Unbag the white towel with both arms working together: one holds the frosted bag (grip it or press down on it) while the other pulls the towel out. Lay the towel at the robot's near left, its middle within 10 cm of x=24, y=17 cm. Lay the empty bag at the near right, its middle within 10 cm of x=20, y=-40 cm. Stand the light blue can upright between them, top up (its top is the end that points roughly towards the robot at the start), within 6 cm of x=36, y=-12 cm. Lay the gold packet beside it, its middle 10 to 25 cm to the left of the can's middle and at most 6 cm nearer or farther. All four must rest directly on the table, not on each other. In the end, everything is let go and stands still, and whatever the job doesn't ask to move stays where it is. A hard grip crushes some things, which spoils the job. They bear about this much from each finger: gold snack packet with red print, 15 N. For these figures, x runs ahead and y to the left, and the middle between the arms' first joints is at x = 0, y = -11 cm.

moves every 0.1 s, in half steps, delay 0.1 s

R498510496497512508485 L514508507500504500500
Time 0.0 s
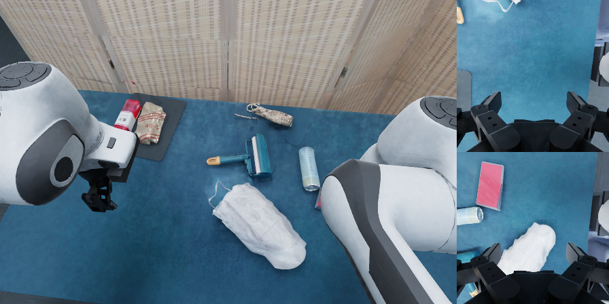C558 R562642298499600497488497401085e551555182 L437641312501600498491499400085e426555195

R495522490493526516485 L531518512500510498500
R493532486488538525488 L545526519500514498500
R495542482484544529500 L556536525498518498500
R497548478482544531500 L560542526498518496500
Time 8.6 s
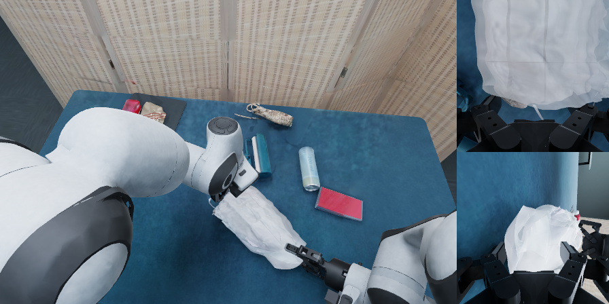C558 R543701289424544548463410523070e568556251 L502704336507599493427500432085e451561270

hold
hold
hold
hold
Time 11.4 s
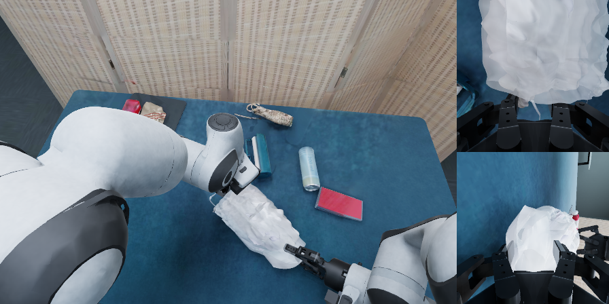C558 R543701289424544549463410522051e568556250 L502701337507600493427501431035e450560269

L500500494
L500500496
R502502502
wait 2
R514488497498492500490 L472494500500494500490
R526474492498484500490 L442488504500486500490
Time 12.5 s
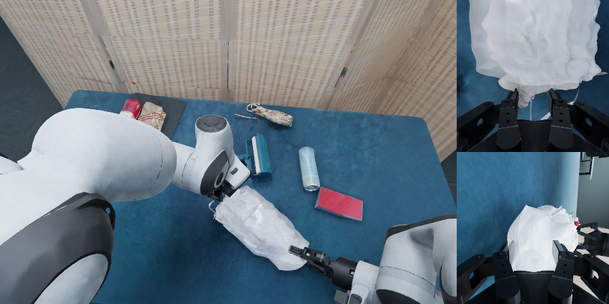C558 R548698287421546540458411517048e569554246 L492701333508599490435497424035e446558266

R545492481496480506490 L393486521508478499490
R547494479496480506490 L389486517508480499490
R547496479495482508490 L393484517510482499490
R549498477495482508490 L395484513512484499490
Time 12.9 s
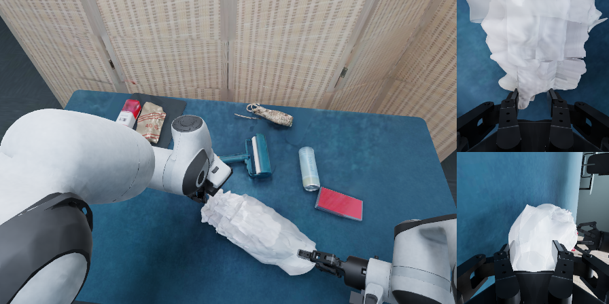C558 R553697285418546533455412512047e571554245 L479701332508599488443495418035e442556263

R549500477495484508490 L394484511512486499490
R549500475495484508490 L396484509512488499490
R548492473493482508490 L394484505514488499490
R550484473493478508490 L394484503514486499490
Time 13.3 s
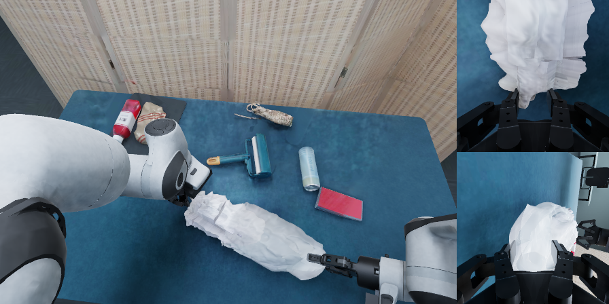C558 R559696282416546527454412508046e572555246 L465700329509599489451495413034e438553259

R550478473493476508490 L398484502514486499490
R546472473493474510490 L398484502514488501490
R542466471493472510490 L400484502514488501490
R538464472493472512490 L404484504514490501490
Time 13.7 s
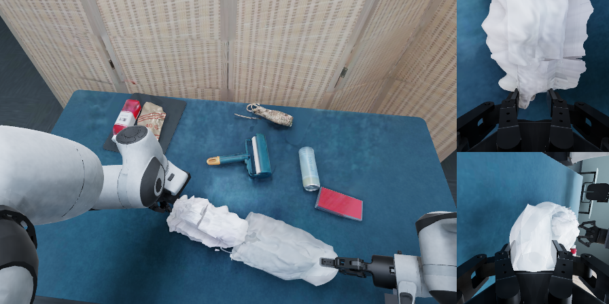C558 R567694280414549516451413504046e574555246 L451701324510599490458495410034e434551255

R536468472493478512490 L402484502514490501490
R538474470493482514490 L400484502514488501490
R538480468493486514490 L400484500514486501490
R538484468493490514490 L398484498514484501490
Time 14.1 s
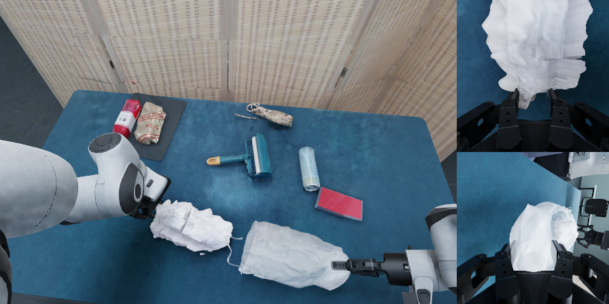C558 R573691277413549508451413500046e575556246 L438701319510599490464495407034e431550250

R538486468495492514490 L396484497514484501490
R538488468495494514490 L398484498514484503490
R538488468497494514490 L398484496514484503490
R538488466497494514490 L395484495512484503490
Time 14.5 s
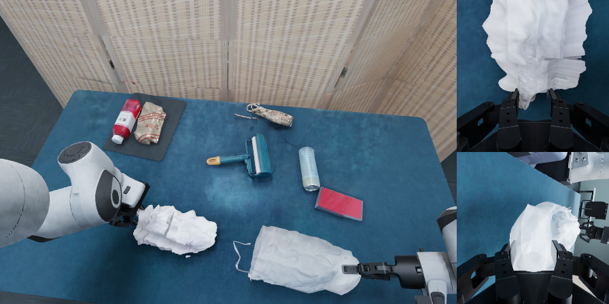C558 R579691275413549507451413501046e577557247 L426700314512599492473495404034e428549246

R536488468497494514490 L395484495512486505490
R536488468497494514490 L391484493512486505490
R536490468497494514490 L389486489512486507490
R536492468497494514490 L389486489512488507490
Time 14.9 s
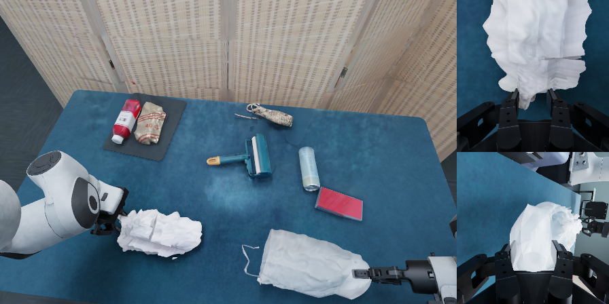C558 R586692272413549507451413501046e580559249 L412700307513599493483495402034e425548242

R536502470497494514490 L389490487512488507490
R536508470497494514490 L389492487512490507490
R534514470497494514490 L391494489510492507490
R524510472497492514490 L412494498511496509490
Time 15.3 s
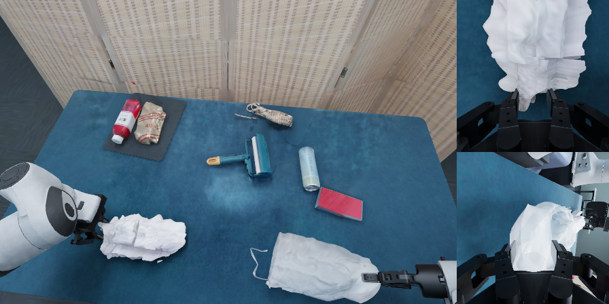C558 R592694270413549507451413501046e583562252 L400701302515599495490496401034e422548240

R520514475497492514490 L418494501509498509490
R519518477497494512490 L424496503509500509490
R519522477497494512490 L426496503509502509490
R517526479497494510490 L428496503509502509490
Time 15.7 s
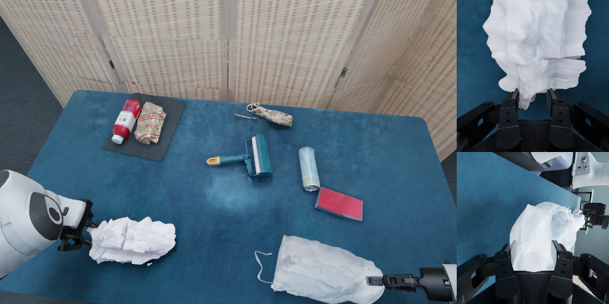C558 R594696269412547507453412500046e586565255 L395701299515599496492497400034e421548239

R517526481495494508490 L430496504509502509490
R515526483495496508490 L434496508507502510490
R515526485494496506490 L438496508507502512490
R517526487496496506490 L438498510507504512490
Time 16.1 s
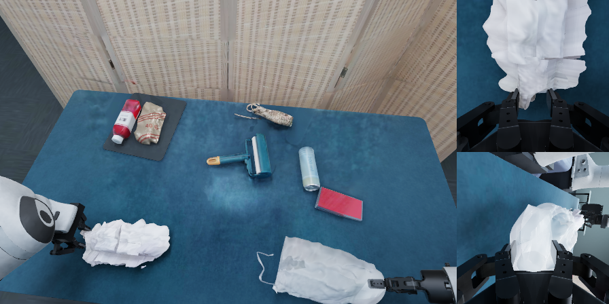C558 R595697267411546506454411500045e588567257 L392701297515599496493497400034e420548239

R517528487496496506490 L438498510507504512490
R517526489496498504490 L438498510507502510490
R515524489494498504490 L441498512507502510490
R513520491494498504490 L445498513507502512490
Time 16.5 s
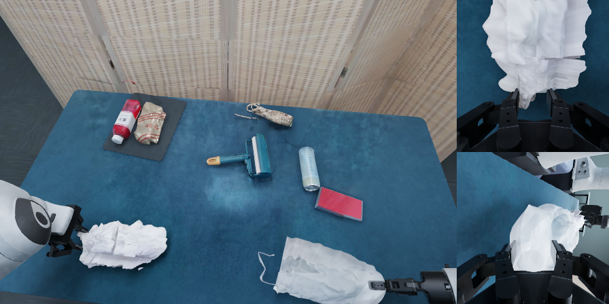C558 R596699267411545506455411500045e589568259 L390701296515599497493498400034e420548238

R512518493496498504490 L449498515505504512490
R512516493496498504490 L451498517505504512490
R512516493496498504490 L451498517505504512490
R510514493 L453498519507502510490
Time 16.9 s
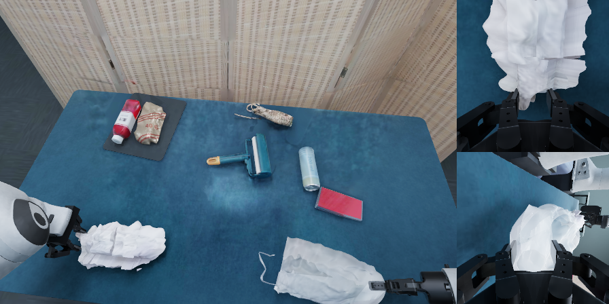C558 R596700267411545505455411500045e590570260 L389701296514599497492498400034e420548239

R508512494 L457498517505502510490
R504506496 L469500512502502506490
R502502498 L482502507
L494504504
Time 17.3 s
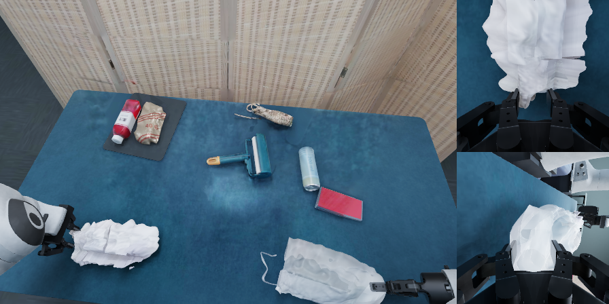C558 R597701266410543504457410501045e592572261 L384700298511599499492500400034e419549239

hold
hold
hold
L504500500
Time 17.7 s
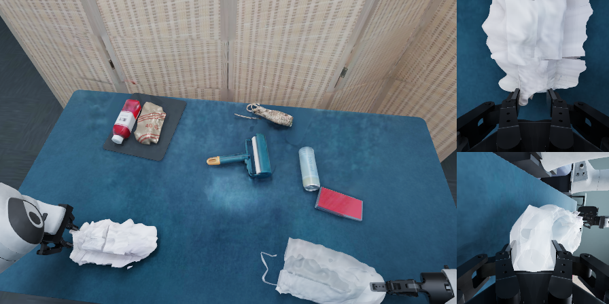C558 R597701266410543504457410501045e592572261 L383700298510599499492500400034e419549240

L504500500
L504500500
L504500500
L504500500
L504500500
L504500500
R500500498500500498535 L504500500500500500540
R500500498500500498535 L504500500500500500540
R500500498500500498535 L504500500500500500540
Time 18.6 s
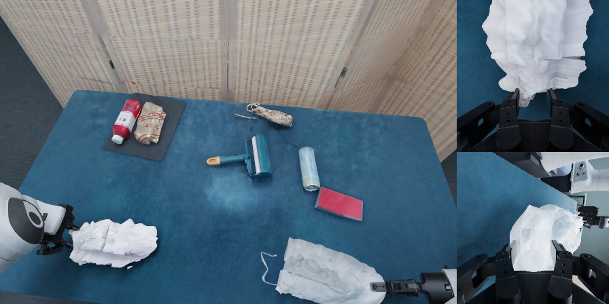C558 R599703266411546503454411501057e592572261 L383701298510599499491500400046e419549240

R488488501500502506527 L504500500500498500540
R484484503501502508518 L502500500500498500534
R484484503501502508509 L502498500500498500525
R486484503500502506500 L502498500500498500516
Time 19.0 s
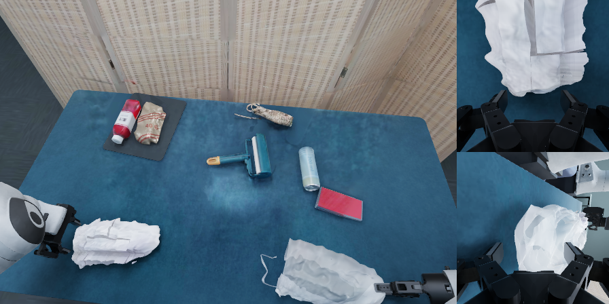C558 R598703265411546503454411501080e592572261 L383701298510599499491500400082e419549241

R488484505500502506500 L500498502500498500506
R492488504
R496490506
R500494504
